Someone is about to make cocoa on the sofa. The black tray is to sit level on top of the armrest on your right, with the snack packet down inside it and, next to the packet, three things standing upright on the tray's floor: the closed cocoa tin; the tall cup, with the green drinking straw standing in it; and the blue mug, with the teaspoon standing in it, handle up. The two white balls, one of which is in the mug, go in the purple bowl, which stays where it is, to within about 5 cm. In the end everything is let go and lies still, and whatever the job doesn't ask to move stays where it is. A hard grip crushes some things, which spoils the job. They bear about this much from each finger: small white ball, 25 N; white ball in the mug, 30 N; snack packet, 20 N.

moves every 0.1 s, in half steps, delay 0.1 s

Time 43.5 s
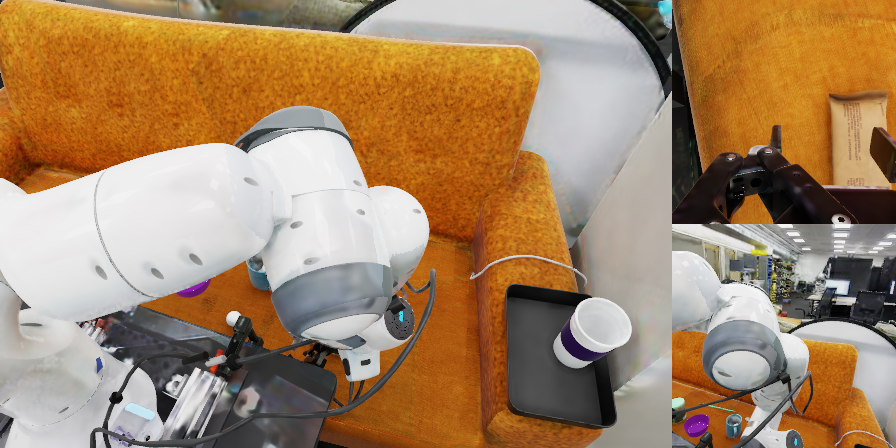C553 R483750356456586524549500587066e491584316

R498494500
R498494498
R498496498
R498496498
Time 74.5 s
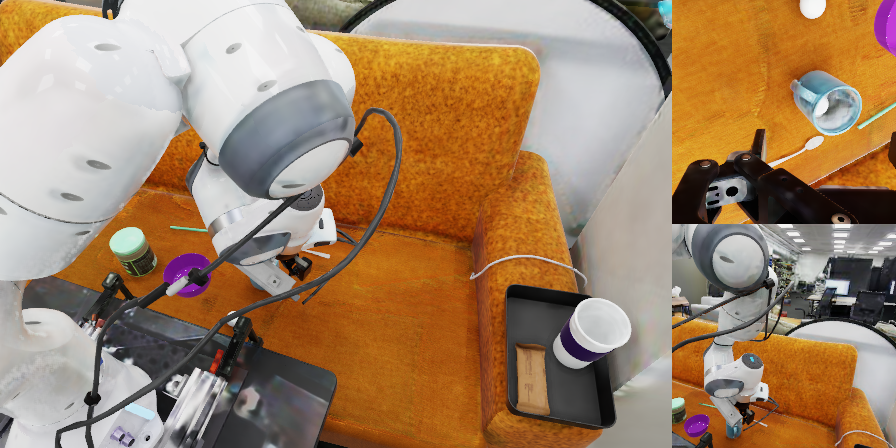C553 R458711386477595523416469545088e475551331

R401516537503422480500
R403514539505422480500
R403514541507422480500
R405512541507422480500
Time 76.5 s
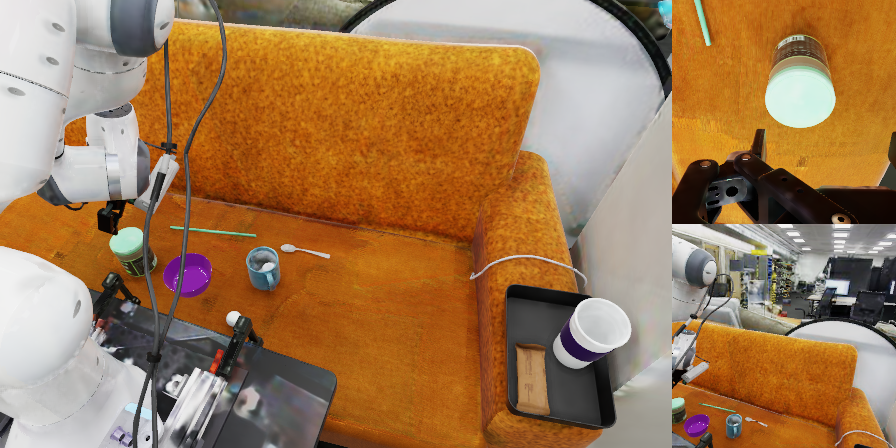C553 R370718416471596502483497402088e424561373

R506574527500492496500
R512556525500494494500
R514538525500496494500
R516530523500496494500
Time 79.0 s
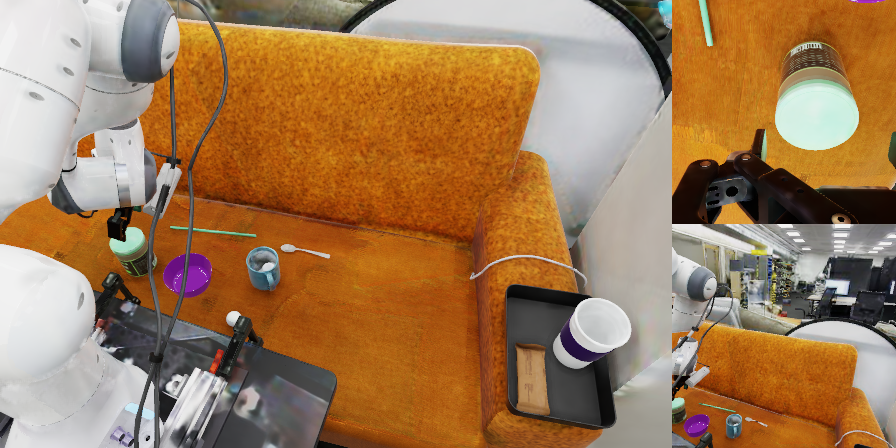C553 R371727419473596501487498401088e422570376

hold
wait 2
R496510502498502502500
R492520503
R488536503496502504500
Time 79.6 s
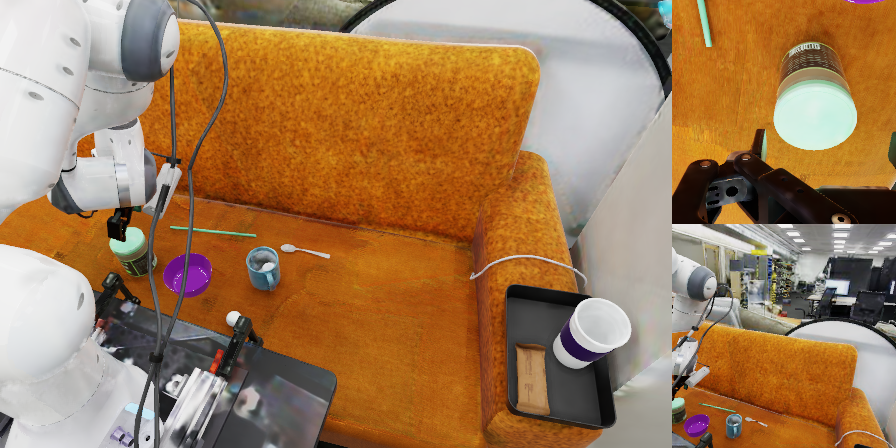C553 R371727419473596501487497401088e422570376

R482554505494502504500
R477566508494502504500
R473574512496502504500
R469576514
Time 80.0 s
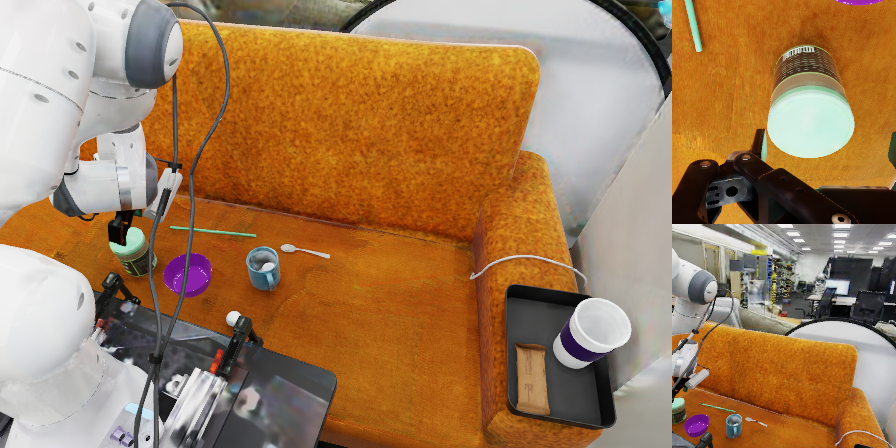C553 R370731418472596499486495401088e423573377

R469578514
R469578514
R471576514
R479564514
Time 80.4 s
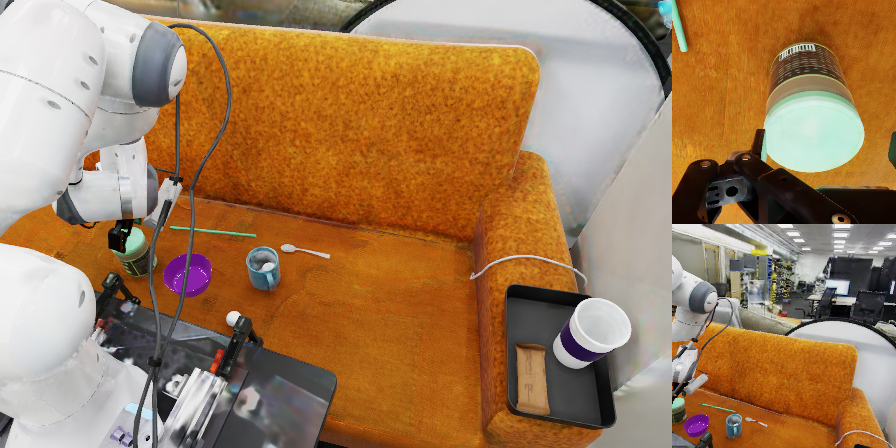C553 R367738417471596498485493401088e422581378

R483560515
R487556513
R489558507
R489554507
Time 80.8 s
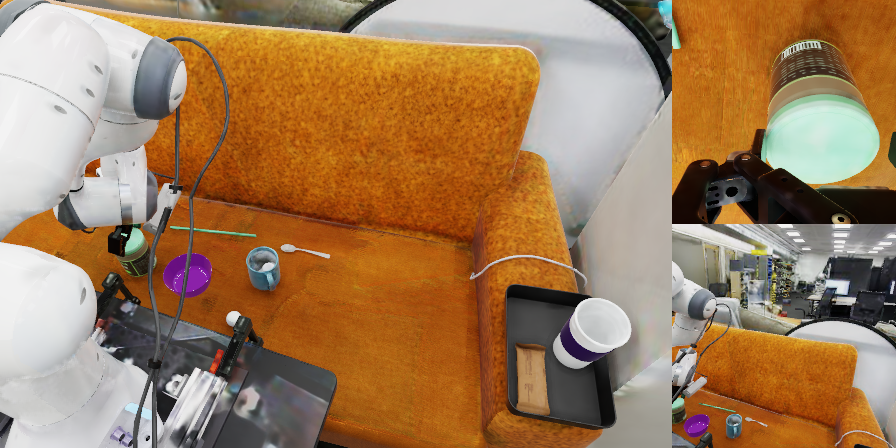C553 R365744418471596498485493401088e420586379

R491546509
R491544509
R491542507
R491544507
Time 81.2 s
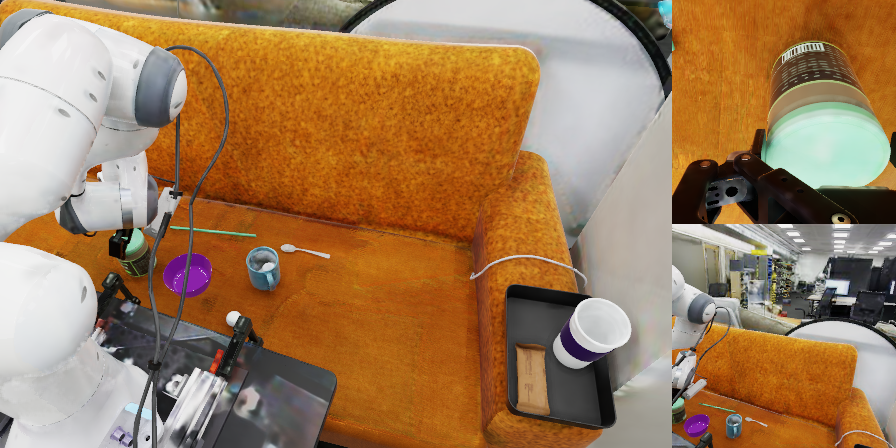C553 R364746418470596498485493401088e419589379

R491544507
R494540506
R494534506
R496530506
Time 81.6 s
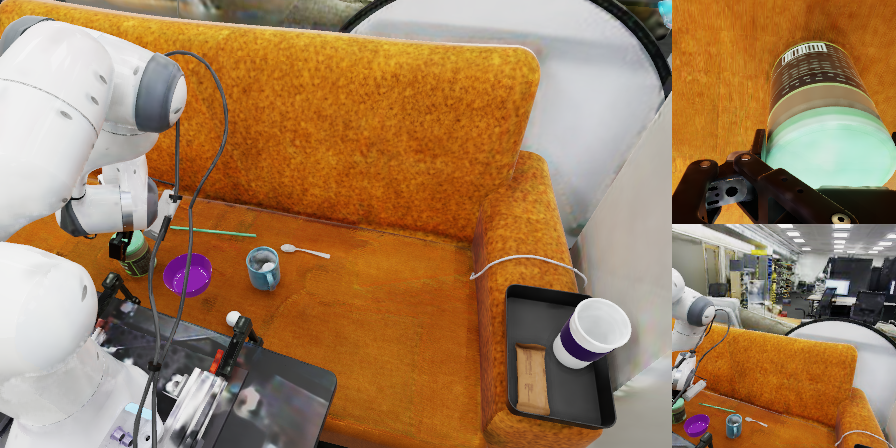C553 R363749418470595498485493401088e419591379

R496528506
R498526506
R498526506
R498524506
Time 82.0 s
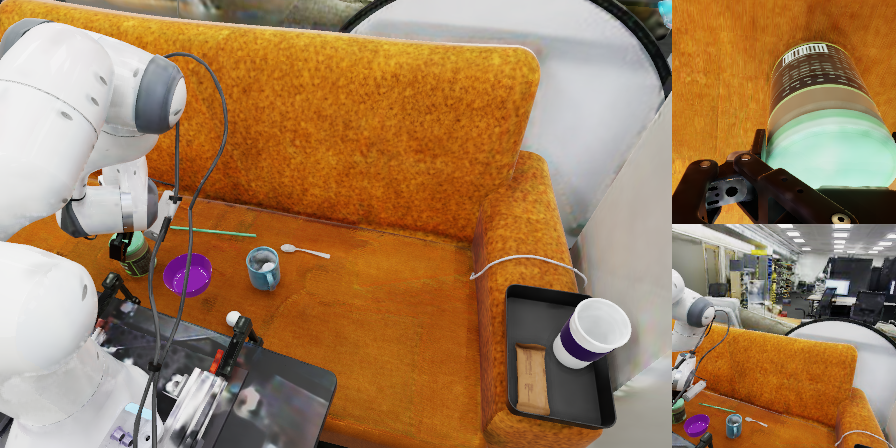C553 R363750418471596498485493401088e418593379

R498518506
R498510504500498500460
R500502504500498500460
R502498502500498500460
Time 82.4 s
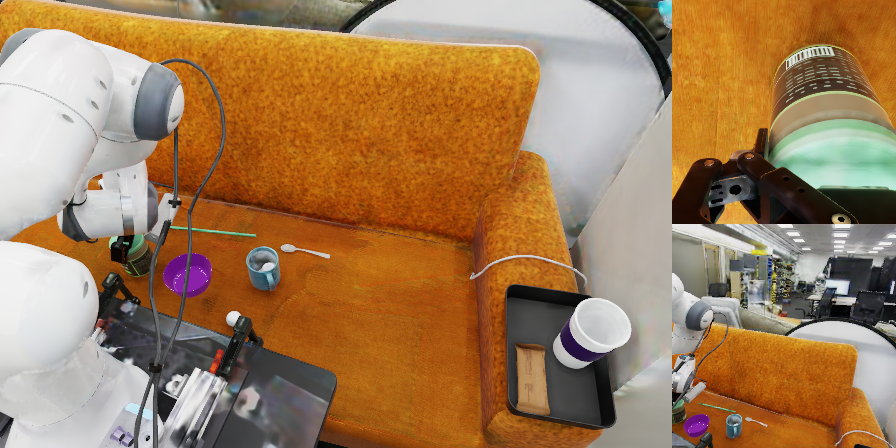C553 R363752419471596498486494401084e417595379

R502492500500498500460
R502492500500498500460
R502492498500498500460
R502492498
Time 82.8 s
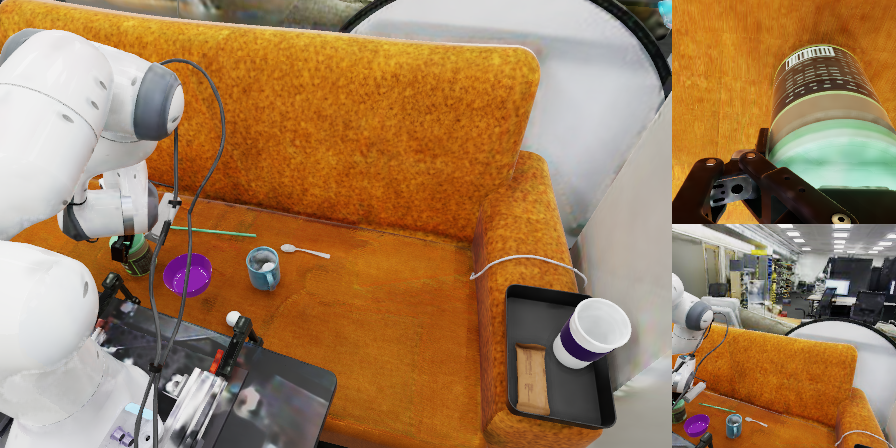C553 R363752419471596499486494401083e417595379

R502492498
R502492498
R502492498
R502492498
R502492498
R502492498
R502492498
R502492498
R502492498
R502492498
R502492498
R502492496
R500494496
R500496496
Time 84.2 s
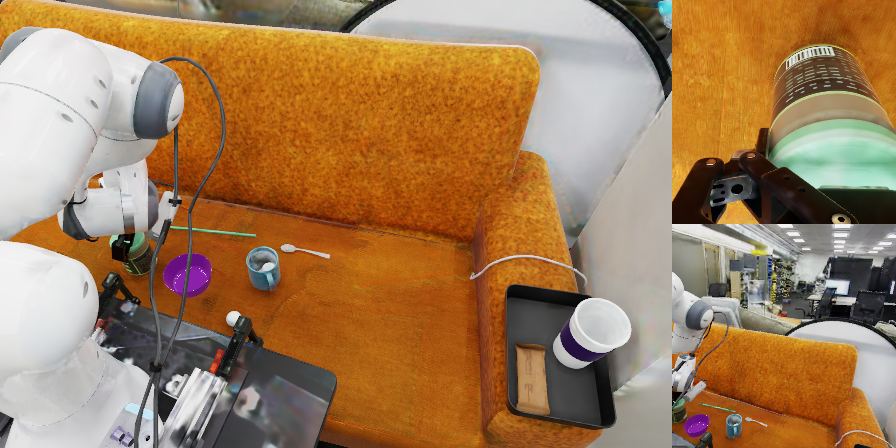C553 R363752420472596499486494401083e417594379

R498498496
hold
hold
hold
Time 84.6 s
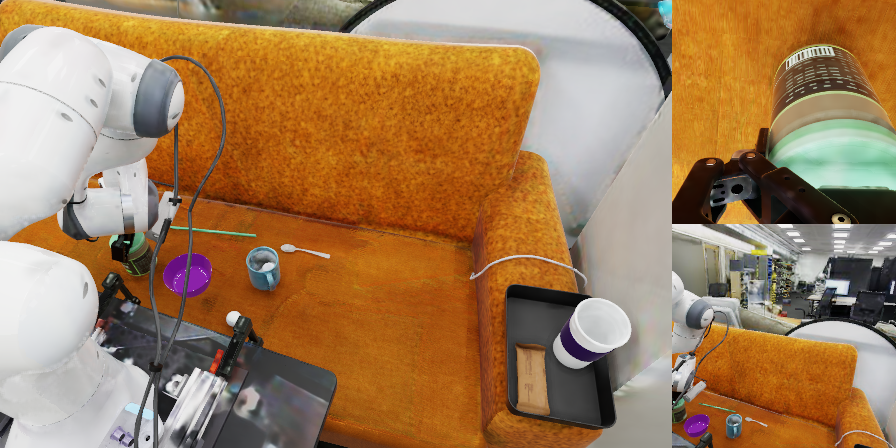C553 R364751419472596498486494401083e417594379

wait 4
R498486502
R498474502
R500448500
R504426498500504502490
R535412485498514500490
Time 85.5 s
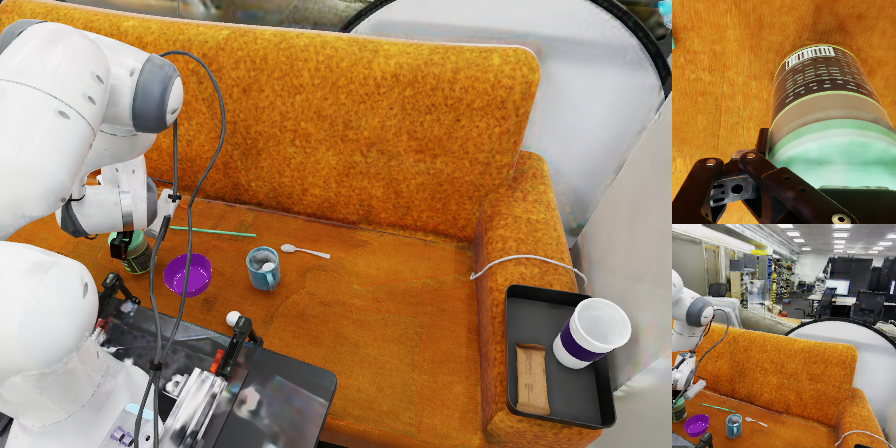C553 R363748419472596498487495401083e418590379

R566404471494524496490
R610406454493538491490
R641408440491548489490
R659410431491554487490
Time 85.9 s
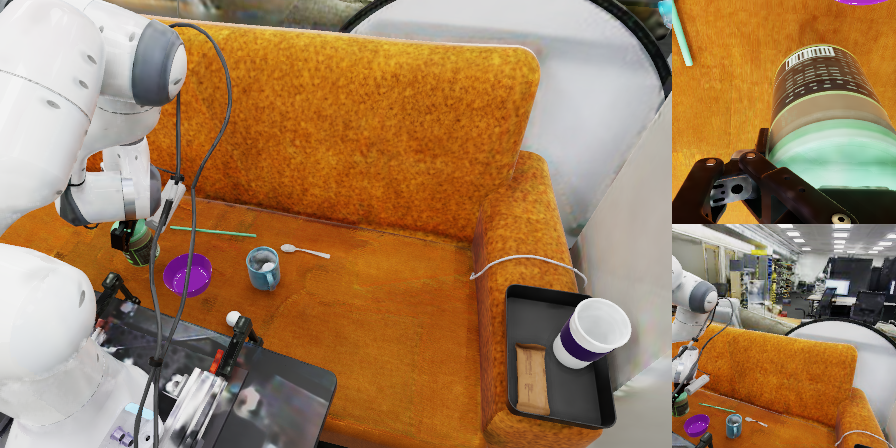C553 R372737417473596499478493403083e423578377

R664410428491558487490
R662410430491558487490
R659410431493558487490
R659412433495560488490
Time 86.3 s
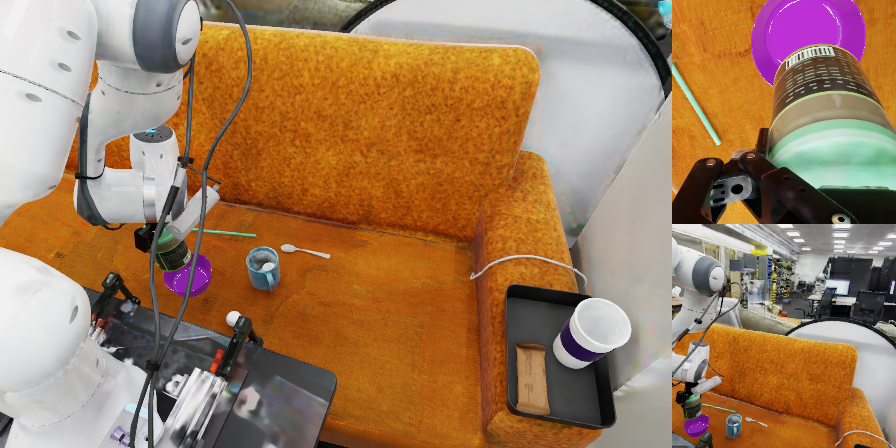C553 R400725406479598500451490413083e433561371

R659416435495560488490
R659420435497560488490
R659424435497560490490
R659430437499560490490
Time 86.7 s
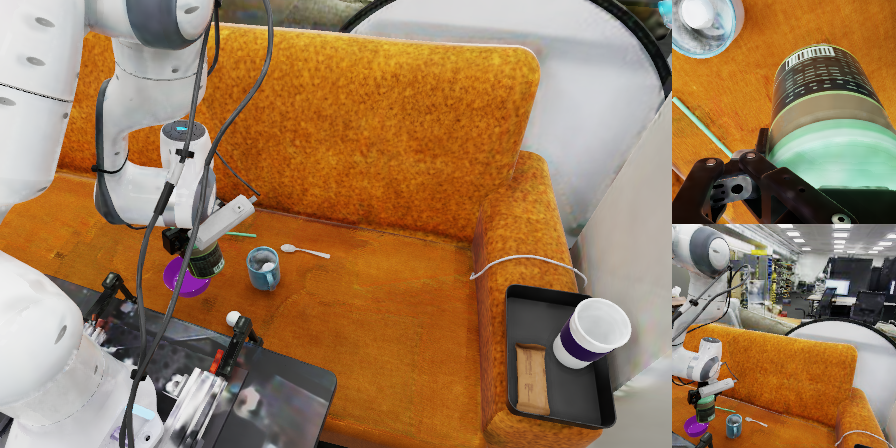C553 R422716397485599502432491427083e441550363

R661434438501560490490
R663438438503560490490
R663442438505560490490
R665444438505560490490
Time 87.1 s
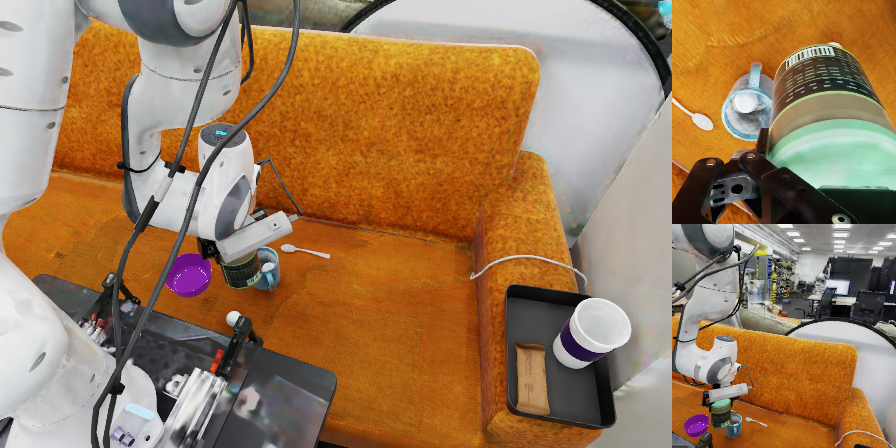C553 R446708386490599504415493448083e450541351

R665448438507560488490
R667450440507560488490
R667450440507560488490
R669452442507560490490
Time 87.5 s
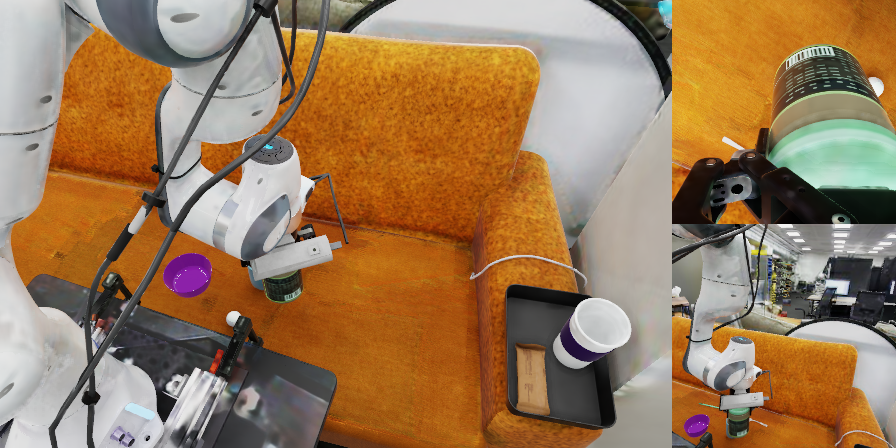C553 R474701374497600508403499477083e458535336

R671452440505560490490
R673454440505560490490
R677454445503560490490
R678456447505560492490
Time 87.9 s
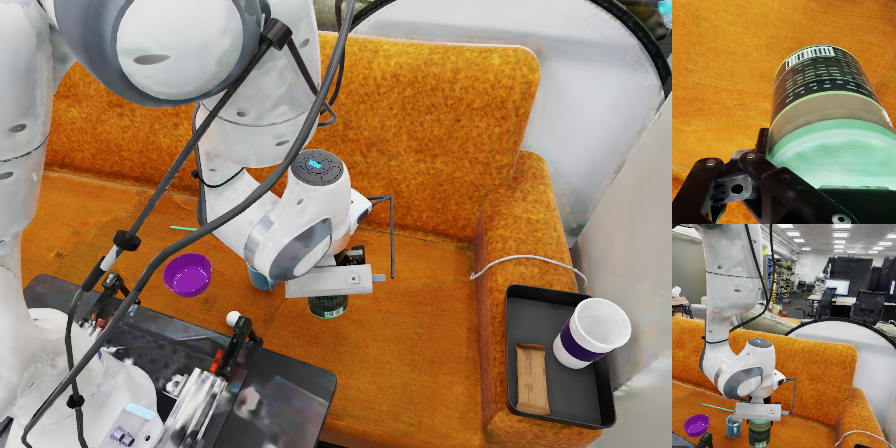C553 R498695362504599510400504504083e463532324

R678456449505558492490
R680458449505558492490
R680462449507558492490
R682466451509558493490
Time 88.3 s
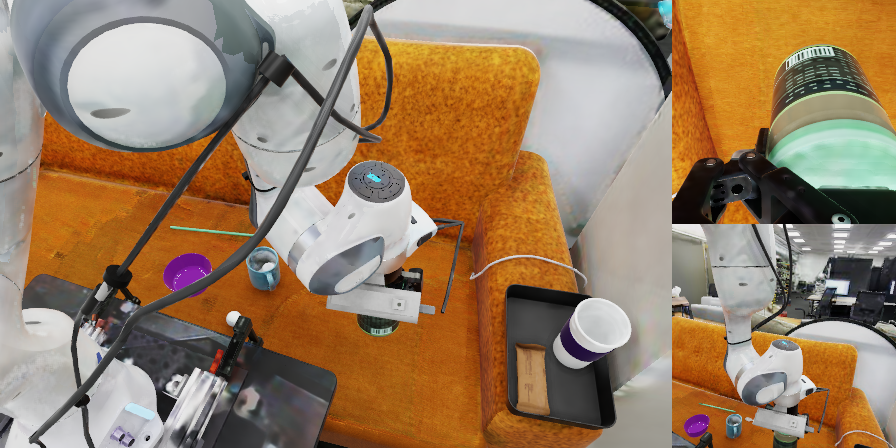C553 R522689351512599510405508530083e466531315

R684472451510558495490
R686482453510558495490
R690492454512560495490
R692502456514558495490
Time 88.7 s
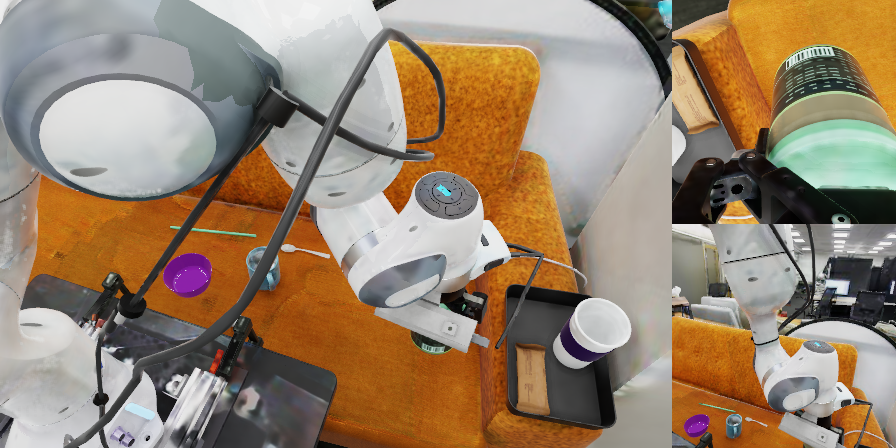C553 R543683341517598509415510552083e469532309

R696508454517558493490
R698516450517558493490
R702520447519558493490
R702522447519556493490
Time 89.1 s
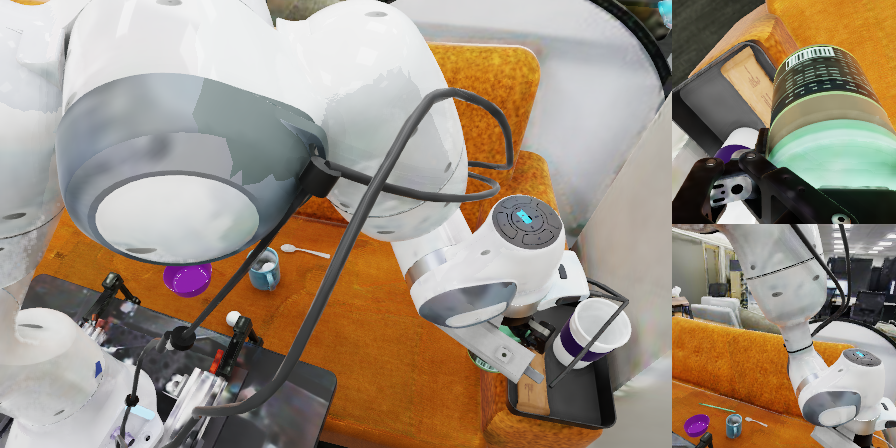C553 R568681331523597509432509573083e476540305

R704524447519556493490
R696528452519554493490
R686534457519550493490
R648554473514540495490
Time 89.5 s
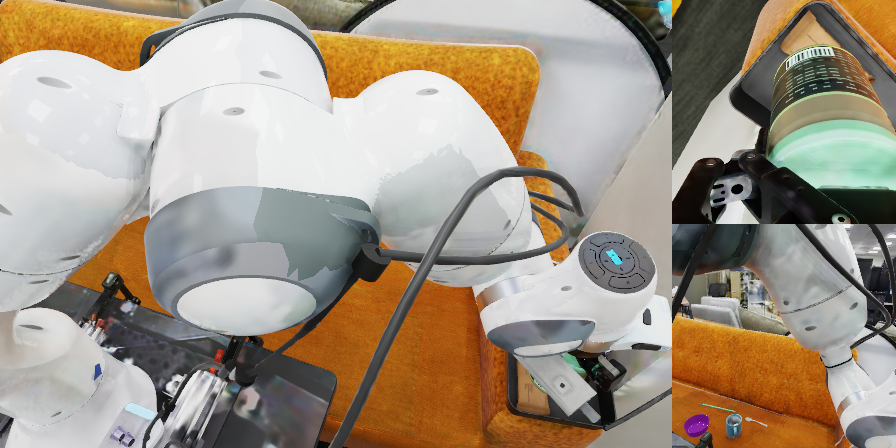C553 R595682320529595510456504590083e484553301

R615572486512530495490
R580578500508520497490
R555576510506512496490
R541554511504508496490
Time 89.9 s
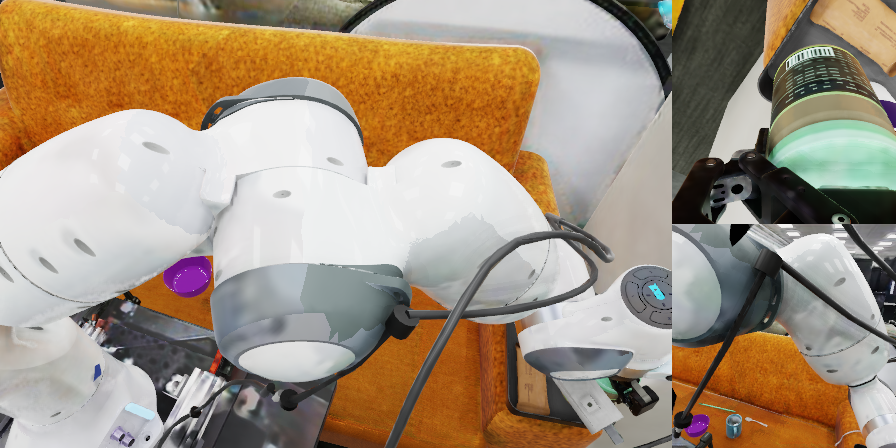C553 R604689317530595510464501593083e489564300

R535532513504508496490
R533514512504508496490
R531506514504506496490
R529504514504506496490
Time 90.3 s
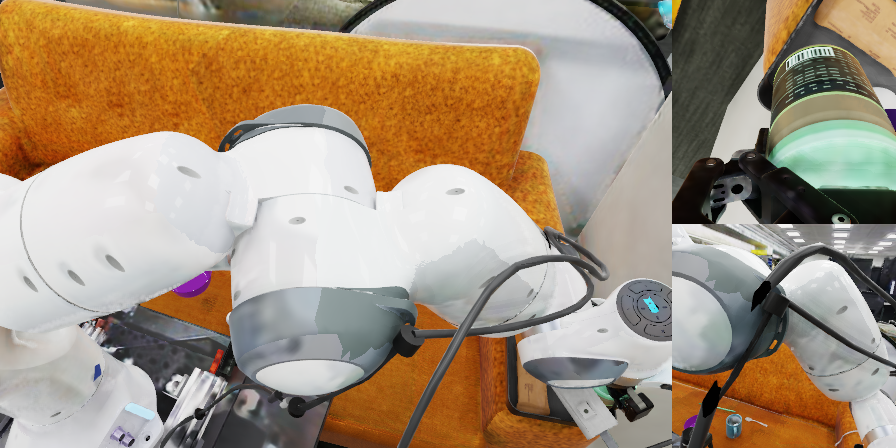C553 R606694316531595510465501594083e491570300

R525506514502506498490
R521508512502506498490
R520504507
R516500501
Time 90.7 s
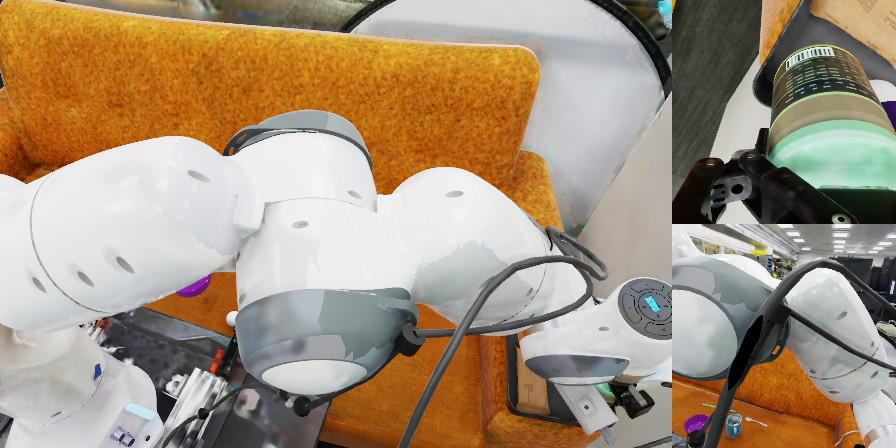C553 R608695318531594511467500594083e491572301

R510496497
R504494494
R500496494
R496498498
